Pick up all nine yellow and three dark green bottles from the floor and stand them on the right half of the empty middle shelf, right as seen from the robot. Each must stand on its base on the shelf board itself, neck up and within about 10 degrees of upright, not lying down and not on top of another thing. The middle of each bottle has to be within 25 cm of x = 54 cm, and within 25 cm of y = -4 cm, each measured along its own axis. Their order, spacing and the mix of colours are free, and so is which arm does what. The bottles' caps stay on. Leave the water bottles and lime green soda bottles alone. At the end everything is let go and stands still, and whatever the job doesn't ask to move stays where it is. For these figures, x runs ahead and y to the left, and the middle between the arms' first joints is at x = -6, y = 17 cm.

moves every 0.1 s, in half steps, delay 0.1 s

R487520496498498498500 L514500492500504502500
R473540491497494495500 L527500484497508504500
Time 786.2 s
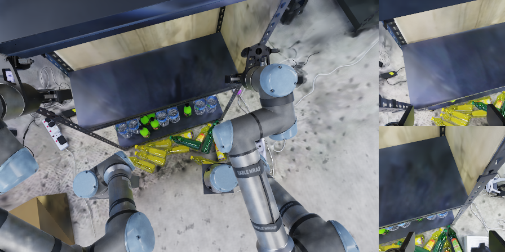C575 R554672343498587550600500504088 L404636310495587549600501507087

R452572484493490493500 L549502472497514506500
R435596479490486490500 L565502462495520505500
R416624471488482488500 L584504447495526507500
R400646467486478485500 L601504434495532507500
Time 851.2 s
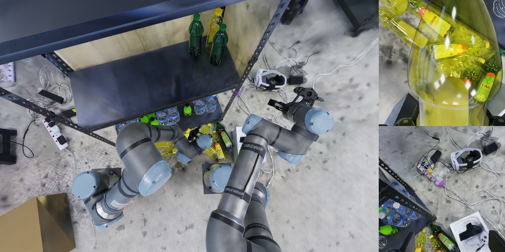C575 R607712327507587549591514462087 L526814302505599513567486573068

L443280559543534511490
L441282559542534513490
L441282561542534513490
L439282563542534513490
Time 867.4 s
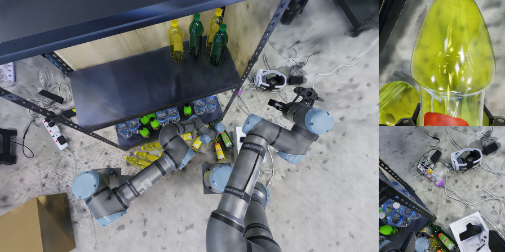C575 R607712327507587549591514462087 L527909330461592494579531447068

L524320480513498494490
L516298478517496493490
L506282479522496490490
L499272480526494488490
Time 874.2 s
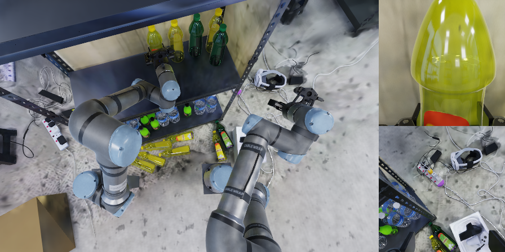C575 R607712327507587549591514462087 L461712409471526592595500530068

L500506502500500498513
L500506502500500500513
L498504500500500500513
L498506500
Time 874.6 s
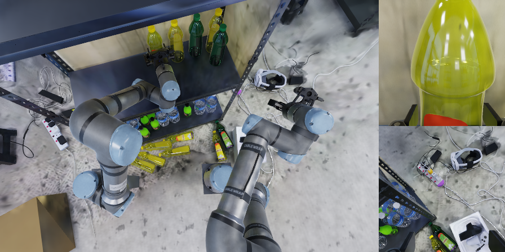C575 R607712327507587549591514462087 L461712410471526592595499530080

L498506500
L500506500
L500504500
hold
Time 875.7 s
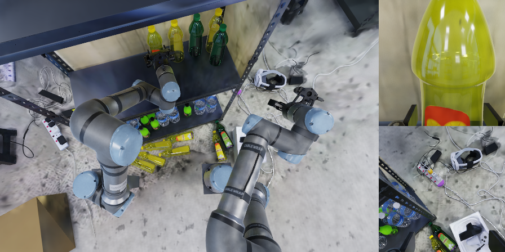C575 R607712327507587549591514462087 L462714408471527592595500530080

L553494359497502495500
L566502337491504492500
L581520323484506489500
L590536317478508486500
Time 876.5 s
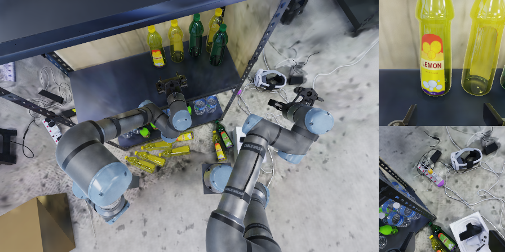C575 R607712327507587549591514462087 L479720371477540589596497526080

L607608338465512480507
L606620346465510480507
L603636359463510479507
L603650374463510477507
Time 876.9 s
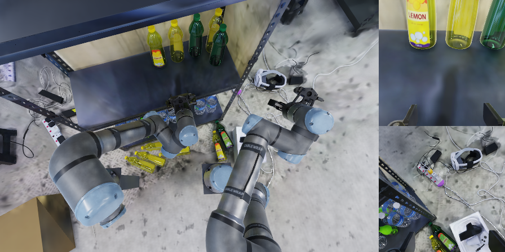C575 R607712327507587549591514462087 L492733352486554583597492522082

L598666389461510477500
L596678403461510477500
L591686416461512477500
L590692426461512477500
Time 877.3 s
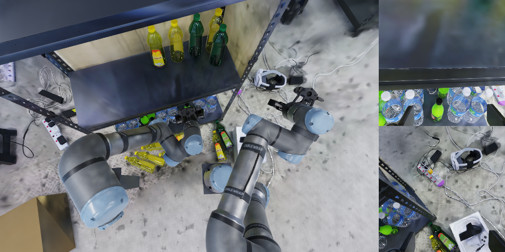C575 R607712327507587549591514462087 L504752338494567574597486519087

L586696436462512475500
L585698443462512475500
L584700449462510475500
L581702455462510475500
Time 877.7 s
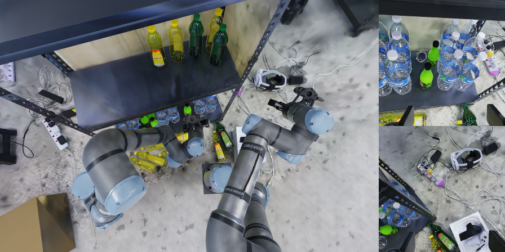C575 R607712327507587549591514462087 L514776330505578562596480517087

L578704461462510475500
L575706464464510476500
L575706466464510476500
L572708468464512476500
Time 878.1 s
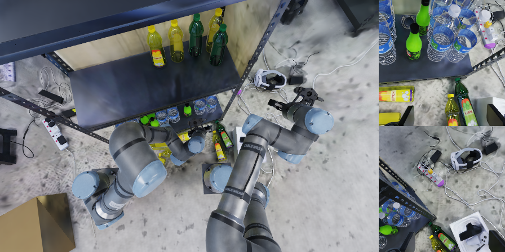C575 R607712327507587549591514462087 L524800325516586548595473517087

L572708470464512476500
L570708469464512476500
L570708471464512476500
L568708471464510476500
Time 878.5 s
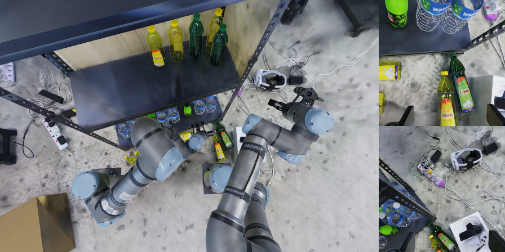C575 R607712327507587549591514462087 L532826321526590533593467517087

L568708473464510476500
L568708473464510474500
L566708473466510474500
L565706475466510474500
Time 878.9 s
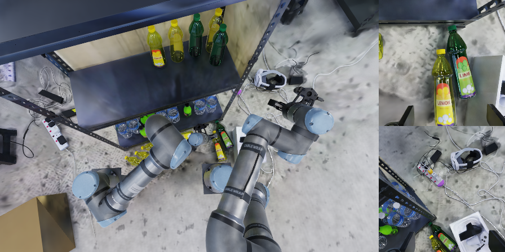C575 R607712327507587549591514462087 L541851318537591518590460519087

L559692476468510476500
L555680477470510477500
L546652479475508480500
L538630482479508482500
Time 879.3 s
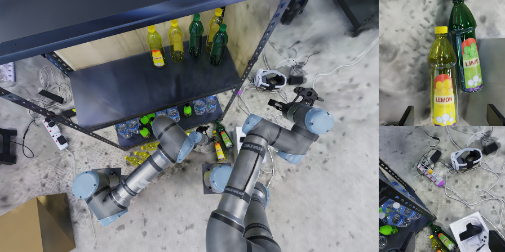C575 R607712327507587549591514462087 L548874315546589504586454521087

L526590488486506487500
L517558493491504492500
L509532495494502497500
L504516499
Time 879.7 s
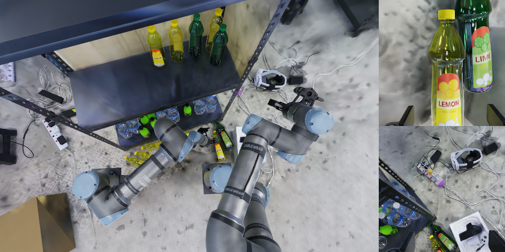C575 R607712327507587549591514462087 L552887313551586496584450522087

L502506500
L502502500
hold
hold
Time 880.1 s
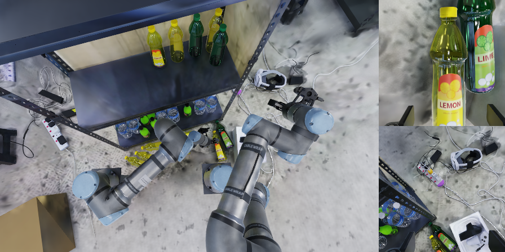C575 R607712327507587549591514462087 L552888313552586495584451522087

hold
L510514500500500500493
L520530499500500502493
L531544499499500504493
L537554496
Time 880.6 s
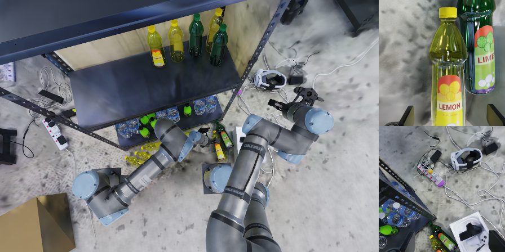C575 R607712327507587549591514462087 L553890313551586495584451522085

L539556497499500506500
L539556497499500506500
L535554496
L533554496
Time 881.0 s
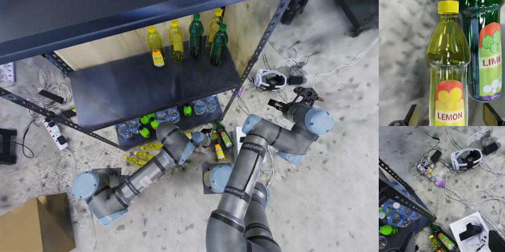C575 R607712327507587549591514462087 L558896313550587495585453523080

L531552495
L529550495
L527548495
L525546494
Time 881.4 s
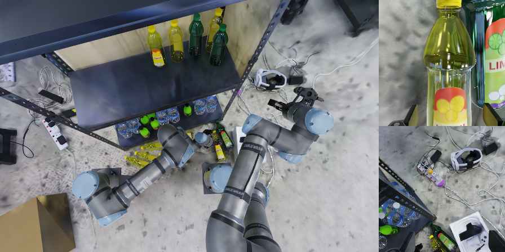C575 R607712327507587549591514462087 L561902313549587495586453523080

L523542494
L523540496
L521538495
L519536495
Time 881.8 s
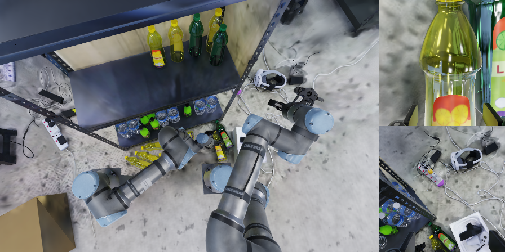C575 R607712327507587549591514462087 L564908312549587495586453523080

L519532495
L517530495
L513522496
L509514497
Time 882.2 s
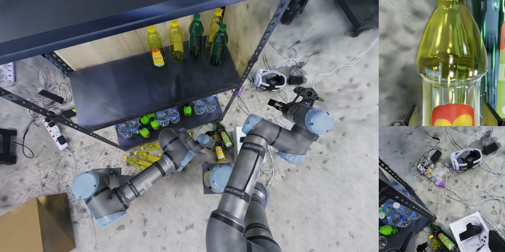C575 R607712327507587549591514462087 L567912312549587495586453523080

L504508499500500502460
L502504498500500502460
L502502498500500502460
hold
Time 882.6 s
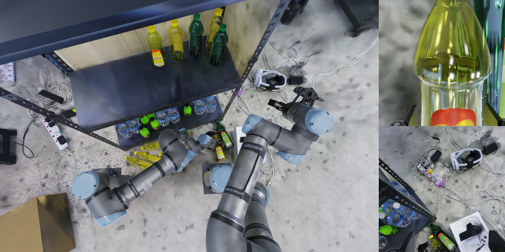C575 R607712327507587549591514462087 L567913312548587495586454523076

L500498498500500500460
L496498497500500500460
L496498497500500500460
L496498497500500500460
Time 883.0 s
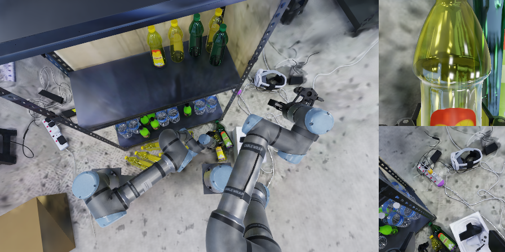C575 R607712327507587549591514462087 L568913312548587495586454523067

hold
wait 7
L494480499
L490464498
L484434497
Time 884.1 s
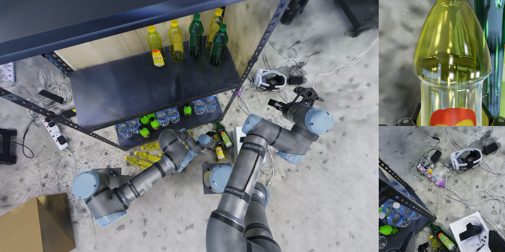C575 R607712327507587549591514462087 L567913311548588495586454523067

L484406499
L479372503504502499490
L473348504508502499490
L466320506514502500490
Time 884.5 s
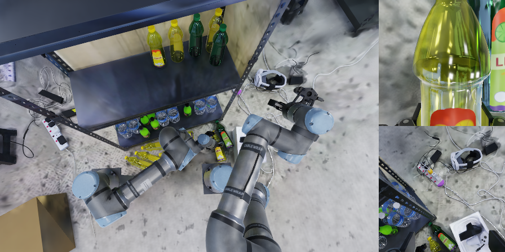C575 R607712327507587549591514462087 L564904310547588494586455523067

L461300512520502501490
L457286513528500505490
L455278515532500505490
L455272515535502506490
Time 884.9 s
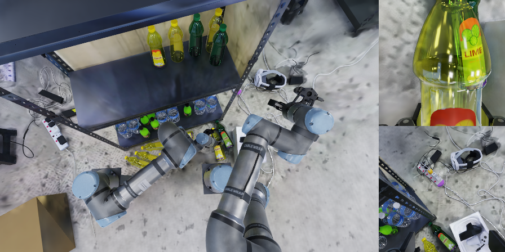C575 R607712327507587549591514462087 L560883311546589500587455519067

L453270516537502506490
L452268518539502507490
L450268518539502507490
L450268518541502507490
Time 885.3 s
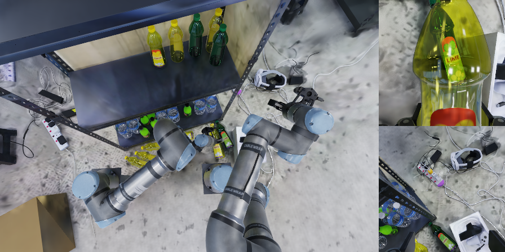C575 R607712327507587549591514462087 L554857313543589513589456512067

L450268520541500507490
L450268520543500507490
L450268522543500507490
L450270522545500508490
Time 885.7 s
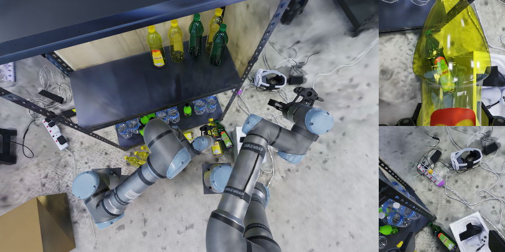C575 R607712327507587549591514462087 L548830315539587528591458504067

L449270524545500508490
L449270524545500508490
L449270526545498510490
L449270528545498510490
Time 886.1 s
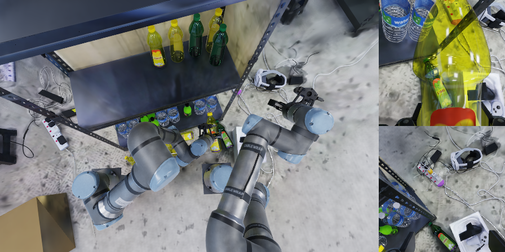C575 R607712327507587549591514462087 L543803318536582544592461497067

L448270530547496510490
L448270534547496512490
L447270536549494512490
L447272540549494512490
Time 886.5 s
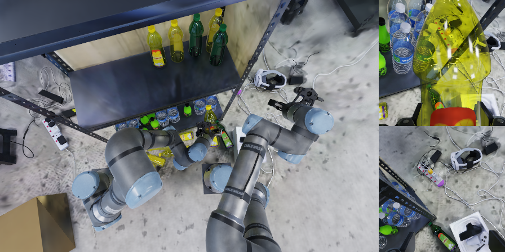C575 R607712327507587549591514462087 L537777322532574559594467491067

L448272544548492514490
L447274550550492515490
L446276554550490515490
L446276564552488515490
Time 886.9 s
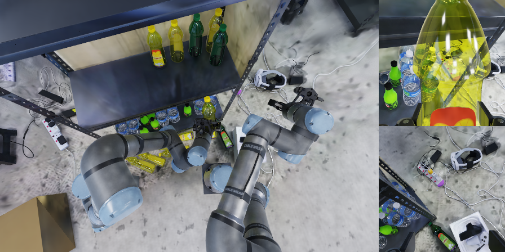C575 R607712327507587549591514462087 L531751327526563574596475488067

L445278572552488517490
L445286586554486517490
L442292600554484517490
L440318628554484519490
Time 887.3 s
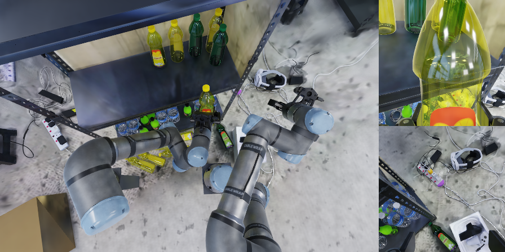C575 R607712327507587549591514462087 L525725335518547587598485488067

L438340652554482519490
L443390669548484518490
L449434680542484515490
L460470672531488511490
